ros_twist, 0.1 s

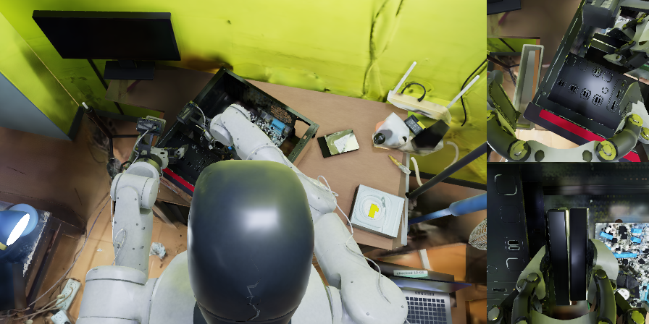R 540 142 153, 28 38 -88, 84 -55 3, 43. L 457 251 268, 80 -11 -59, -15 -99 -2, 121. Camera 6 -10 1352, 34 2 -94, 4 -100 -1

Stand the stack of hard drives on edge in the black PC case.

right_twist: {linear: {x: -0.003, y: 0.001, z: -0.003}, angular: {x: 0.00, y: 0.00, z: 0.00}}
right_gripper: {position: 0.028}
left_twist: {linear: {x: 0.000, y: 0.000, z: 0.000}, angular: {x: 0.00, y: 0.00, z: 0.00}}
left_gripper: {position: 0.121}
